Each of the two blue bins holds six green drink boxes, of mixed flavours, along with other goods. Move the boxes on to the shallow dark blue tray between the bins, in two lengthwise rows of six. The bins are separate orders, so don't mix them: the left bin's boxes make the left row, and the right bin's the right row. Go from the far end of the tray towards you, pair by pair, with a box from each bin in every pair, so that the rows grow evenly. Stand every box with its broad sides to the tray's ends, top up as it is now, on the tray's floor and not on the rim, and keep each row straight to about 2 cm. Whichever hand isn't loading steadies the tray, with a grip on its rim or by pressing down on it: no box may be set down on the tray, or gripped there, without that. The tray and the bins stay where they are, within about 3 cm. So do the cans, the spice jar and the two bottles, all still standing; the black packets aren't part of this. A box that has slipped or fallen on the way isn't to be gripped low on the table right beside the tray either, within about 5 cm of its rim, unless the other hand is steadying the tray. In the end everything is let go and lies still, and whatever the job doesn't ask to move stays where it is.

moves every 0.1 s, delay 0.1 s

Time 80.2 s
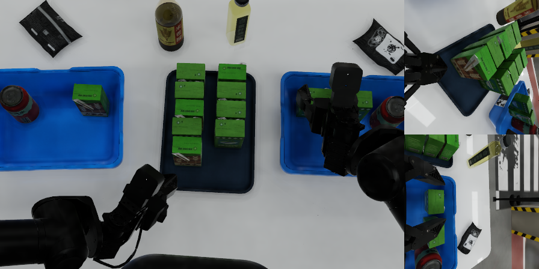C574 R566761353505571571600500493071e601699236 L487787309544571556578500438000e395689259

R501501499
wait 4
R500511500 L504507504
R500521501 L507513508
R498527499 L503514505
R499526499 L499511502
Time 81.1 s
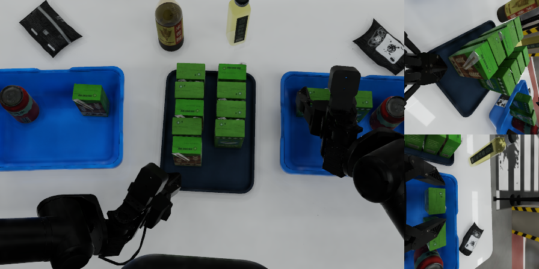C574 R566768353505570571600499493071e600700235 L489791311545570555578499438000e397690260

R497523499 L497510499
R495521498 L497509498
R496512499 L496508497
R499505499 L496508496
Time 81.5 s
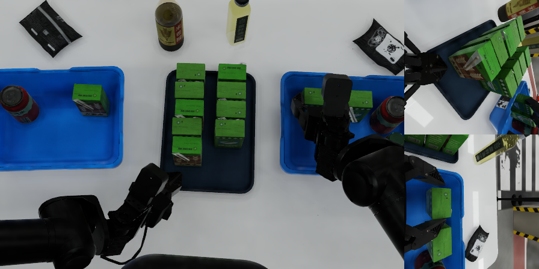C574 R565775352505571570600499493071e597702235 L489792312545569556578499438000e399692259

L496508496
L495508495
L495508495
L495508495
L495508495
L495508495
R499499500500500501474 L495508495
R499499500500500500474 L495508495
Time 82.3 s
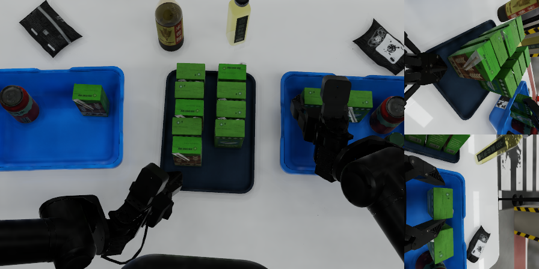C574 R565775353505571570600500493066e597702235 L490792312545569557578499438000e399692259

R500499500500500500480 L495508495
R499500500500500500488 L495508495
R499487499500500500489 L495508495
R499474498500500500489 L495508495
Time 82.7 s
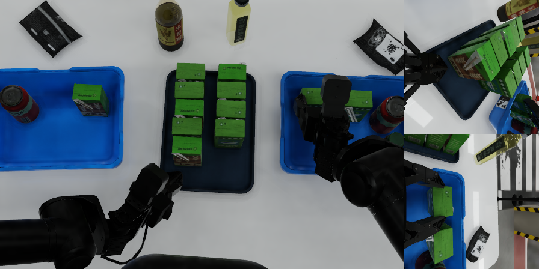C574 R564774352505572570600500493056e598701235 L490792312545569557578499438000e399692259

R502451501501500500490 L495508495
R503437502 L495508495
R498429503 L495508495
R494429500 L495508495
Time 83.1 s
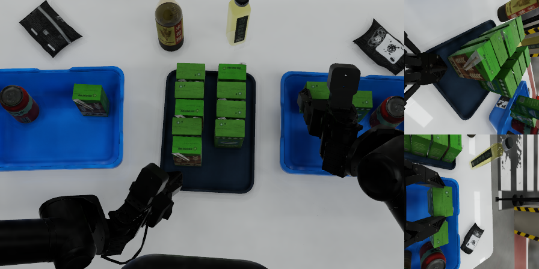C574 R564753350505572569600499493056e601699235 L490792312545569557578499438000e399692259

R475452484 L495508495
R460473471e487515489 L495508495
R446494459e479523484 L495508495
R447499460 L495508495
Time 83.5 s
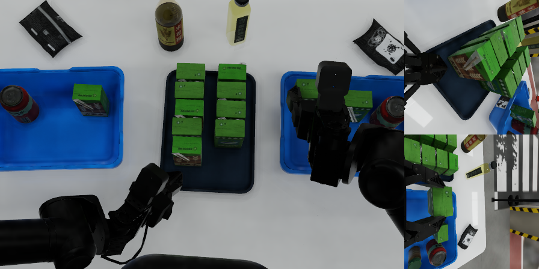C574 R550741339506571570600499493056e599701234 L490792312545569557578499438000e399692259

R447500460500498501490 L495508495
R446501459 L495508495
R448512464 L495508495
R449525468 L495508495
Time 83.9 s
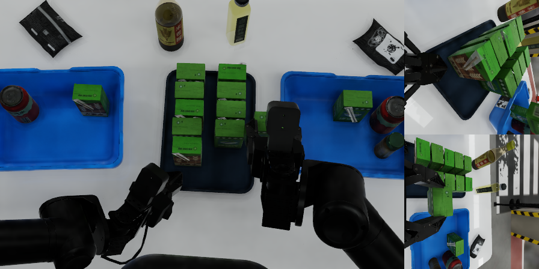C574 R530743324505570571600499494056e589709228 L490792312545569557578499438000e399692259

R461544481 L495508495
R472556495e474513482 L495508495
R486553502e479510487 L495508495
R491545503 L495508495
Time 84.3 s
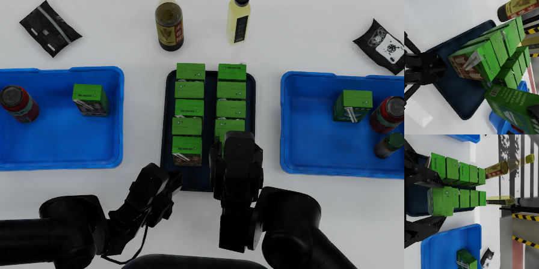C574 R517762321504571570600500495056e579715223 L490792312545569557578499438000e399692259

R498533507 L495508495
R500525508 L495508495
R501515507 L495508495
R502509504 L495508495
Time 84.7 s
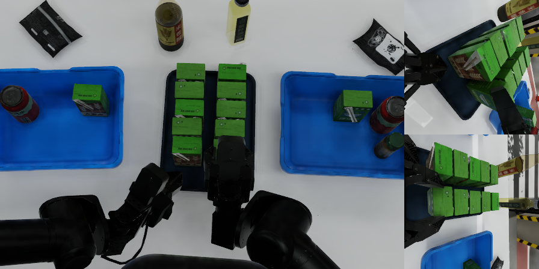C574 R516774323504571570600500494056e575716222 L490792312545569557578499438000e399692259

R500503502 L495508495
L495508495
L495508495
L495508495
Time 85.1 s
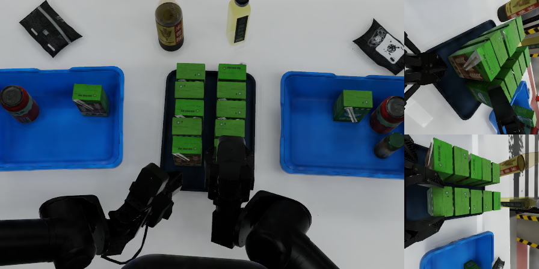C574 R516775323504571570600500494056e575716222 L490792312545569557578499438000e399692259

L495508495
L495508495
L495508495
L495508495
R500499501501500500516 L495508495
R500499500501500500516 L495508495
R501500499500500500512 L495508495
R501501499499499500505 L495508495
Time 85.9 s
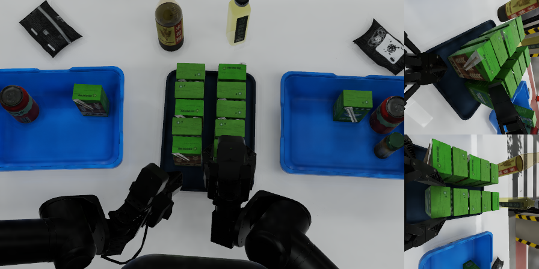C574 R516774324504571571600500494070e576716222 L490792312545569557578499438000e399692259

R501492489 L495508495
R500480481 L495508495
R509471476 L495508495
R522465478 L495508495
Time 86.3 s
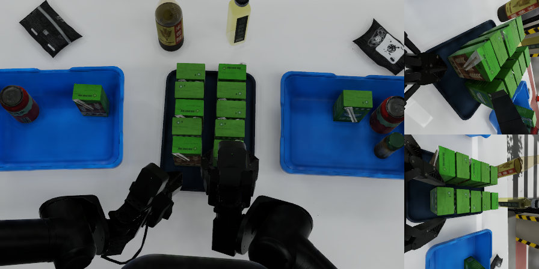C574 R517767317503571570600500495070e580714220 L490792312545569557578499438000e399692259

R542475502 L495508495
R554489522 L495508495
R564493532 L495508495
R563493533e528482505 L495508495
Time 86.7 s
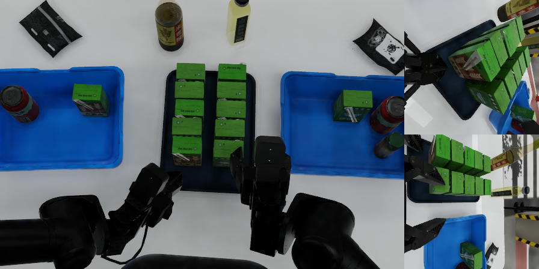C574 R537760322502572570600501496070e593708218 L490792312545569557578499438000e399692259

R564493533e525482505 L495508495
R564494532501502499500 L495508495
R564494532 L495508495
R563494531 L495508495
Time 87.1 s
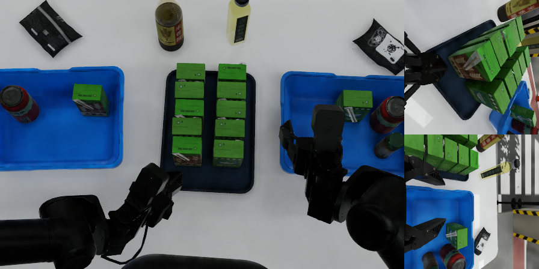C574 R561758335503571571600501495070e603701221 L490792312545569557578499438000e399692259

R562500531 L495508495
R560506530 L495508495
R545510521 L495508495
R532509514 L495508495
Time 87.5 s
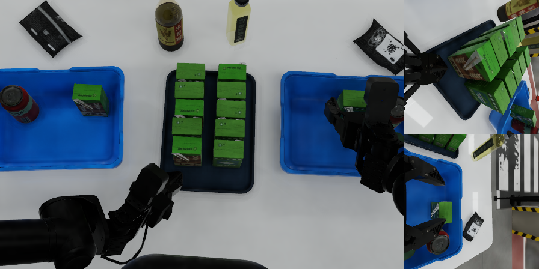C574 R584760347504570571600500495070e609695225 L490792312545569557578499438000e399692259

R514507506 L495508495
R506503501 L495508495
L495508495
L495508495
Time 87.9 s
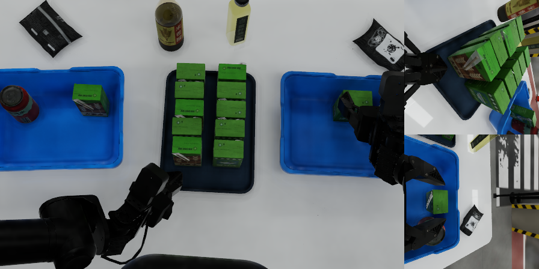C574 R587761349504571571600500494070e609694227 L490792312545569557578499438000e399692259

L495508495
L495508495
L495508495
L495508495
R500510500 L495508495
R500521500 L495508495
R499526499 L495508495
R499525499 L495508495
R499522500 L495508495
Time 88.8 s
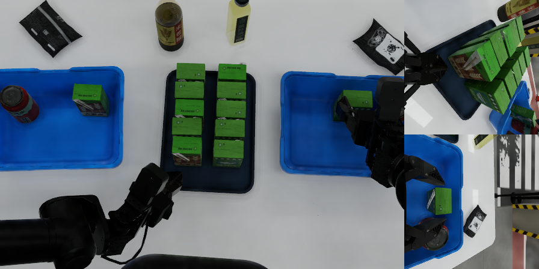C574 R588770349504570571600499494070e607696227 L490792312545569557578499438000e399692259

R498521499 L495508495
R500513499 L495508495
R500505499 L495508495
L495508495
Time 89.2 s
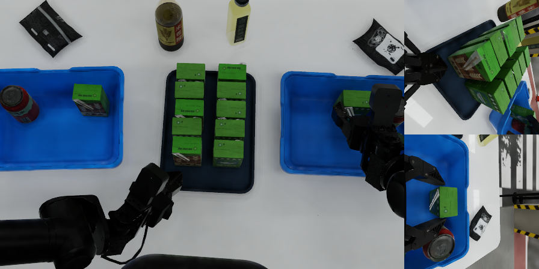C574 R587776348504571571600500495070e605698227 L490792312545569557578499438000e399692259

L495508495
L495508495
L495508495
L495508495
L495508495
R501499500500500500475 L495508495
R501499500500500500475 L495508495
R500499500500500500480 L495508495
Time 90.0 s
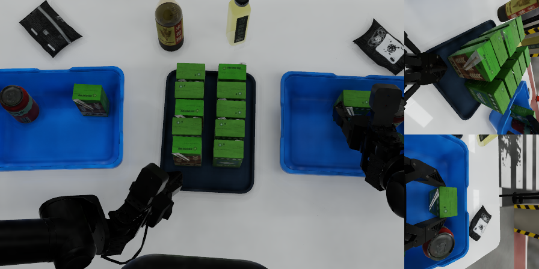C574 R587775349504571571600500494058e605698227 L490792312545569557578499438000e399692259

R500500500499500500488 L495508495
R499487499499500500489 L495508495
R498474497500500500490 L495508495
R484455501502500500490 L495508495
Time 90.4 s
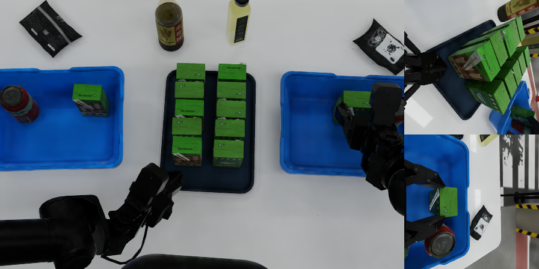C574 R587771347504572570600500494056e606697228 L490792312545569557578499438000e399692259

R471446501 L495508495
R459442502 L495508495
R459441504 L495508495
R453451493 L495508495
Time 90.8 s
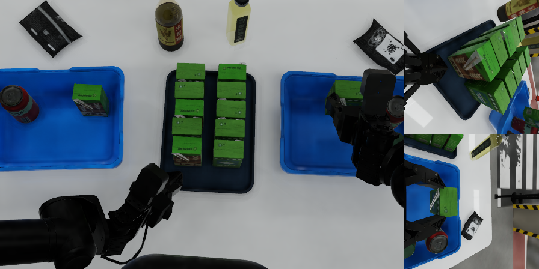C574 R573751346505572569600499493056e606697228 L490792312545569557578499438000e399692259

R450462482 L495508495
R447481467e481520489 L495508495
R447494458e479522480 L495508495
R448501454 L495508495
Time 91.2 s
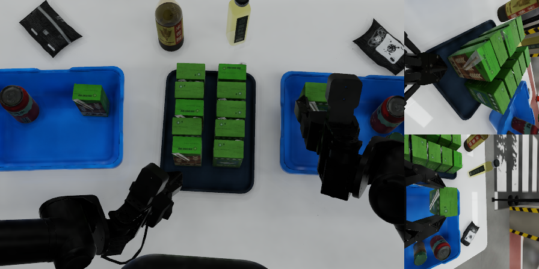C574 R554741334506571570600499493056e599703226 L490792312545569557578499438000e399692259

R448500454 L495508495
R448499454 L495508495
R446500454 L495508495
R448511458 L495508495
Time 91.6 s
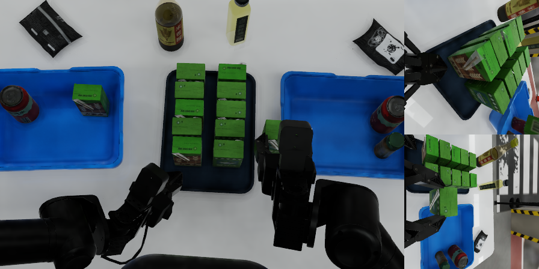C574 R535742316506570571600498493056e589710217 L490792312545569557578499438000e399692259

R448522462 L495508495
R458541477e468512473 L495508495
R467556491498498502490e472509479 L495508495
R483555499 L495508495
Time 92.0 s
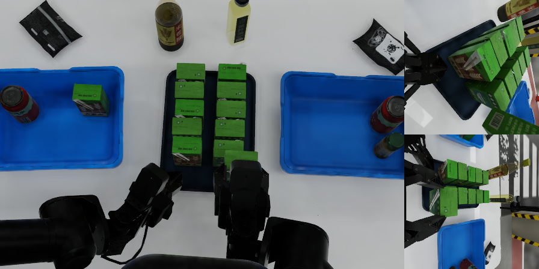C574 R518757307504570571600500494056e579715209 L490792312545569557578499438000e399692259

R490545503 L495508495
R496533507 L495508495
R498525509 L495508495
R499516507 L495508495
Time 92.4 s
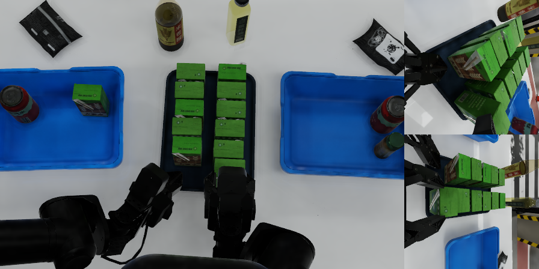C574 R516772309504571570600500495056e575716208 L490792312545569557578499438000e399692259

R499509503 L495508495
R498503502 L495508495
R498501501 L495508495
L495508495
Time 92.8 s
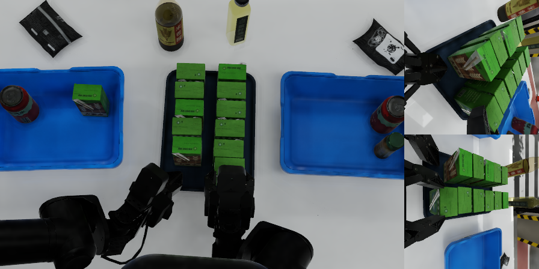C574 R516775310504571570600500494056e575716208 L490792312545569557578499438000e399692259

L495508495
L495508495
L495508495
L495508495
L495508495
R499501500500500500516 L495508495
R499501500500500500516 L495508495
R499500499500499500513 L495508495
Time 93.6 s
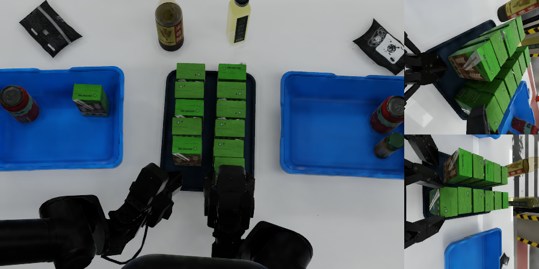C574 R516775310504571570600500494065e575716208 L490792312545569557578499438000e399692259

R499498500500500500506 L495508495
R499490491 L495508495
R498482483 L495508495
R498482479 L495508495
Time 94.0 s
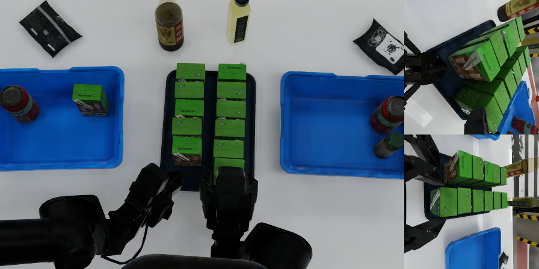C574 R515771307504571570600500494071e575716207 L490792312545569557578499438000e399692259

R499483480 L495508495
R499491488 L495508495
R499498496 L495508495
L495508495
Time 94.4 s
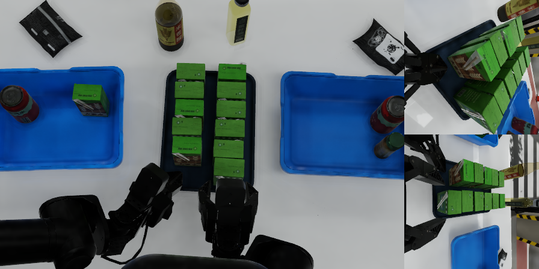C574 R515767303504571570600500494071e577715204 L490792312545569557578499438000e399692259

L495508495
L495508495
L495508495
L495508495
L495508495
L495508495
L495508495
R504500498500498500460 L496496496499499502540
R507501497500497500460 L497484497499498502540
R512501497500496500460 L490463492500495501540
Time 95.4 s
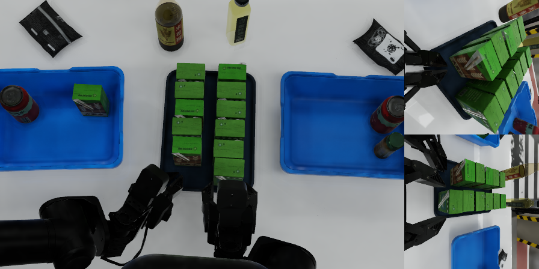C574 R516767302503571570600500497044e580714203 L488790310543571556579500439026e396689258

R514502496500495500460 L483449487500491500540
R519503495501493500467 L480444487500490499534
R521504494501491500480 L481441492500490499522e471477480
R522507497500490499500 L474447509500489500510e475477481
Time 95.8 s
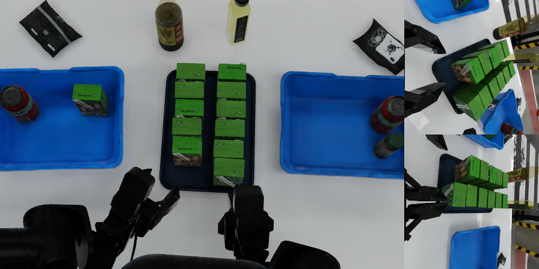C574 R523769299495571570600500508000e590709202 L480768306534571562587501452068e386681254

R520509500500489500500 L469454521500488499500
R516513506500489500500 L464472538501488500500
R513517510500490499500 L463487548502488500500
R508518516501490499500 L461496553501488501500
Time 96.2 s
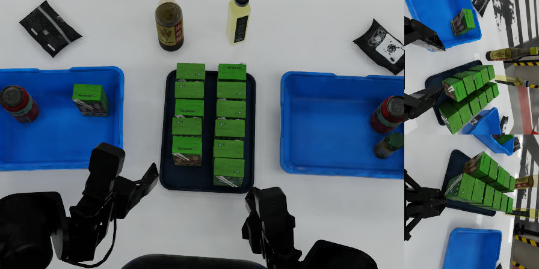C574 R529774300483571568597501524000e601702205 L466756319523571567595499467070e379673250

R504519518501490499500 L461499554501489501500
R501517517501491499500 L461499556501490501500
R500515517500493500500 L461501555501489500500
R500513514500494500500 L463505553501489501500e508508508
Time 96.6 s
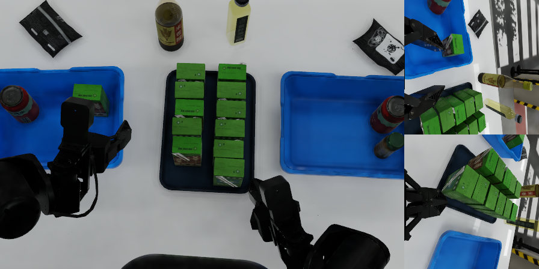C574 R529782306474571565593501537000e603701210 L450757340513571569598499482070e380672253

R500510512501495499500 L465511549501490501500e511512509
R499507508501497500500 L474512534500492500500
R498504507500498501500 L480511523500494500500
R499501504 L492506511
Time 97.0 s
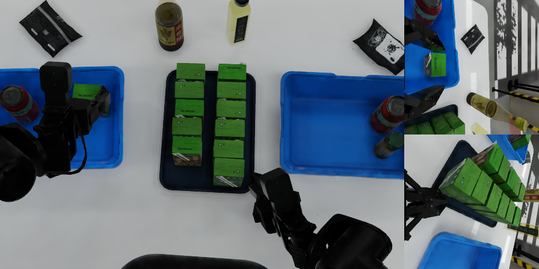C574 R529785309470571564591500542000e602702214 L440761355505570571600500493070e383675256

R499499503 L496502503
hold
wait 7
R498507504 L500511500
R496513508 L500521499
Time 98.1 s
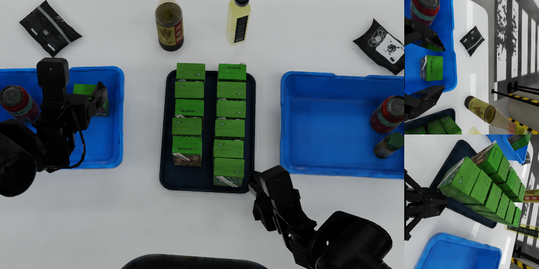C574 R529786311470571564591500542000e601703215 L439762357504570571600500495070e385676257

R497513506 L500526497
R500510502 L500525498
R501509498 L500522499
R502509497 L500521498
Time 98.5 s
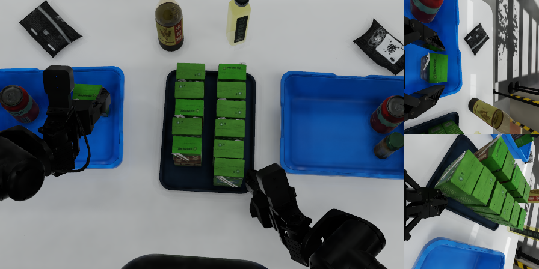C574 R528790313470570564591500542000e599704216 L439772356504570571600500494070e388680258

R502508495 L499513499
R502508494 L500505499
R502508493
R502508493
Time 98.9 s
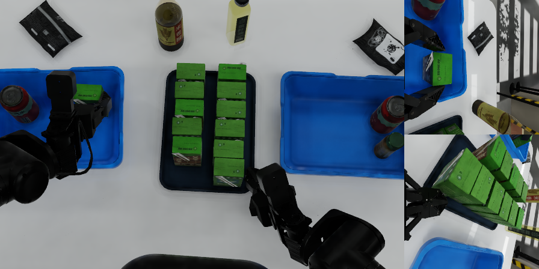C574 R528790313469569565591500542000e599705216 L439775356504570571600500494070e389682258

R502508493
R502508493
R502508493
R502508493
R502508493 L500500499500501500475
R503508493 L500500500500501500475
R503508493 L499499500500500501480
R502508493 L500499500500500500489
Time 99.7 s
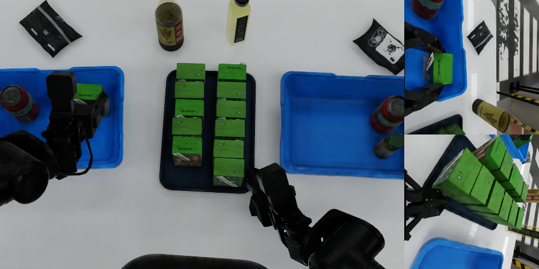C574 R528790314469569565591500542000e599705216 L439775356504570571600500494056e388681258

R502508493 L500487499500500500490
R503508493 L500474498500500500491
R503508493 L500451502501500500491
R502508493 L501437503
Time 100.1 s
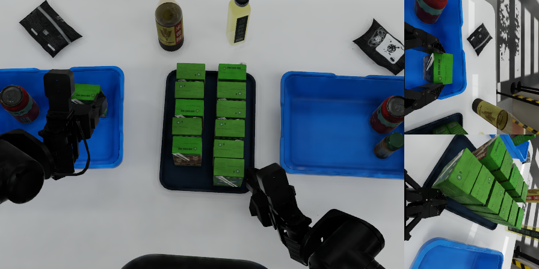C574 R528790314469569565591500542000e599705216 L438767354504572569600501494055e385677257

R502508493 L505430502
R503508493 L509431498
R503508493 L526453482e492494491
R502508493 L540472468e499508494
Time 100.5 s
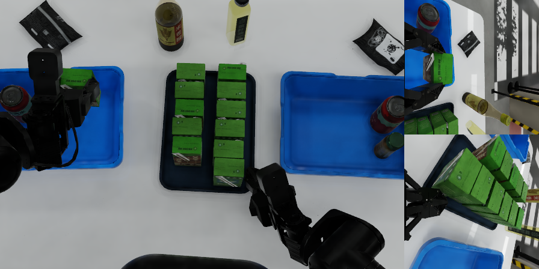C574 R528790314469569565591500542000e599705216 L441741352502570571600502495055e380670254

R502508493 L550494453
R503508493 L550498455
R503508493 L550501454
R502508493 L550502453
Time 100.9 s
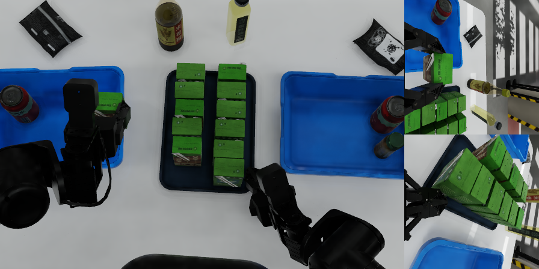C574 R528790314469569565591500542000e599705216 L461741333503571571600502495055e383676254

R502508493 L550502453
R503508493 L549502453
R503508493 L548515459e533542498
R502508493 L547527465e538545492
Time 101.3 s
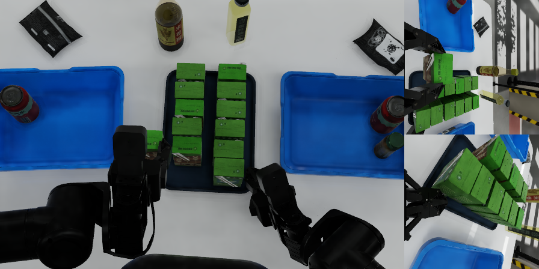C574 R528790314469569565591500542000e599705216 L481743315504570572600501494055e394689256

R502508493 L533546480
R503508493 L524556495
R503508493 L511552503499498501490
R502508493 L508542505e518519487
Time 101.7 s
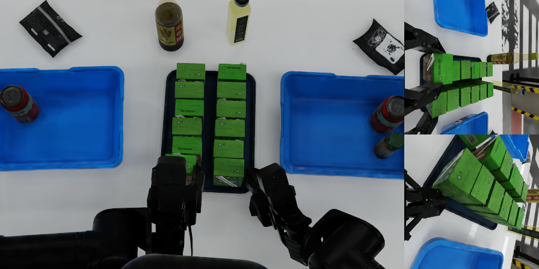C574 R528790314469569565591500542000e599705216 L492763311504571570600500494055e405702253

R502508493 L503531509e512514488
R503508493 L500526508
R503508493 L499516507
R502508493 L500509503
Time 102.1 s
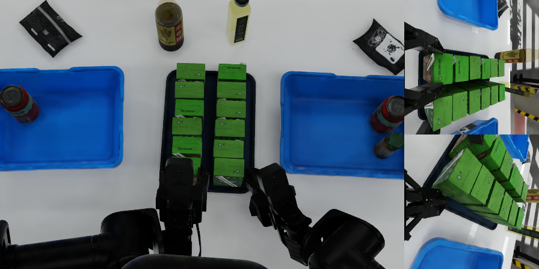C574 R528790314469569565591500542000e599705216 L493774313503571570600501495054e410706250

R502508493 L501503502
R503508493
R503508493
R502508493
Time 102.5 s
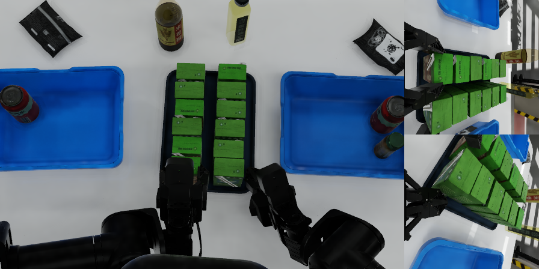C574 R528790314469569565591500542000e599705216 L493775314503571571600500495054e411707250

R502508493
R503508493
R503508493
R502508493
R502508493 L500500500500500500518
R503508493 L500500500500500500518
R502507493 L500500499500500500514
R502507493 L500500499500500500506
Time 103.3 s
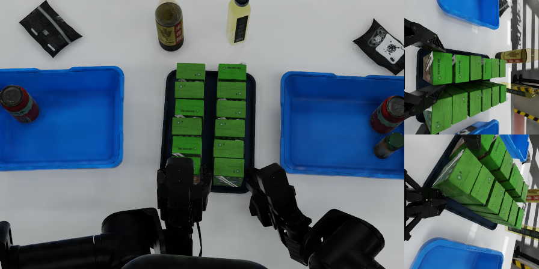C574 R528790314469569565591500542000e599705216 L493775314504571571600500495070e411707250

R502507493 L499496495
R502507493 L499491491
R502507493 L499484484
R502507493 L499480478e491501487
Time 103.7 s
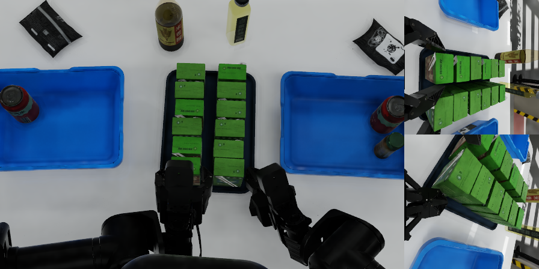C574 R528790314469569565591500542000e599705216 L493771311503571571600501495071e409706248

R502496495 L496476474e487501483
R502485496 L491474472
R508468486 L483475474
R513457474 L477478476
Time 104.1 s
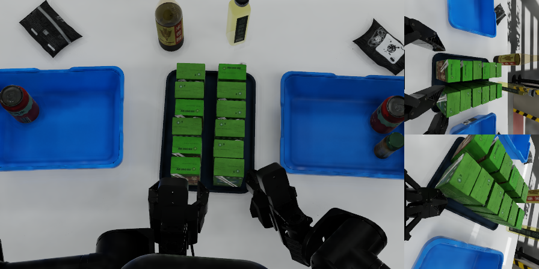C574 R529783311470571564591500542000e603700214 L489761300503571571600500495071e402705243

R515459460 L473481477
R515461456 L472481479e471485476
R515464456 L475484481e475486475
R514465458e529451484 L479487484
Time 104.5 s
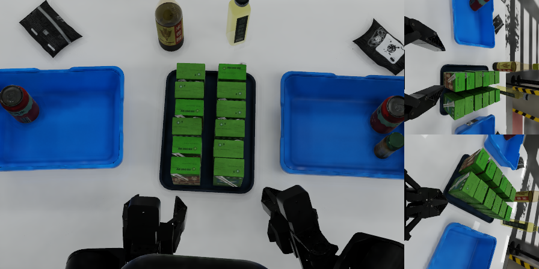C574 R536767294470571564591500542000e616686207 L478754292503571571600501495071e392699237

R510475467e520461491 L486490489
R504489483 L494495495
R501498495 L499499498
hold
